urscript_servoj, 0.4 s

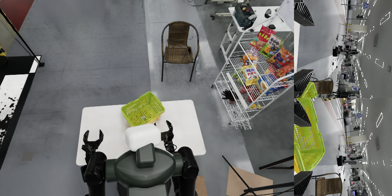R joints 29 -1 5 -107 -4 -12 8, 425 -156 322, 98 20 -7, 19 -98 -9, 93. L joints 28 7 18 -92 24 -23 -24, 394 382 304, 100 -3 -1, -3 -99 10, 93. Camera -165 -18 1638, 53 -3 -85, -6 -100 0
servoj([0.5082, -0.0169, 0.0833, -1.8598, -0.0696, -0.2099, 0.1410]) # right
rq_move(0) # right
servoj([0.4897, 0.1256, 0.3155, -1.6124, 0.4165, -0.4058, -0.4197]) # left
rq_move(0) # left

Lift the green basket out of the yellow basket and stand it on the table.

servoj([0.3775, -0.1832, 0.0641, -1.9023, -0.1548, 0.0685, 0.2162]) # right
servoj([0.4924, 0.1081, 0.1818, -1.8029, 0.2992, -0.1652, -0.1330]) # left
